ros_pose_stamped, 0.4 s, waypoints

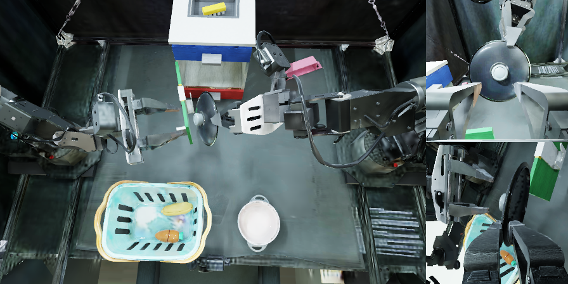R -35 4 328, 25 78 -58, 43 -62 -65, 5. L -24 90 292, 22 -97 -6, -96 -20 -17, 41. Camera -244 3 777, 34 2 -94, 3 -100 -1
right_pose: {position: {x: -0.0353, y: 0.0043, z: 0.3284}, orientation: {x: -0.877, y: -0.149, z: -0.209, w: 0.407}}
right_gripper: {position: 0.0051}
left_pose: {position: {x: -0.0239, y: 0.0904, z: 0.2925}, orientation: {x: 0.529, y: -0.502, z: 0.568, w: 0.381}}
left_gripper: {position: 0.0412}

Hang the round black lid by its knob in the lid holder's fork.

right_pose: {position: {x: 0.0749, y: 0.0341, z: 0.2314}, orientation: {x: -0.925, y: -0.167, z: -0.224, w: 0.259}}
right_gripper: {position: 0.0000}
left_pose: {position: {x: -0.0261, y: 0.0913, z: 0.2929}, orientation: {x: 0.525, y: -0.505, z: 0.568, w: 0.383}}
left_gripper: {position: 0.0417}
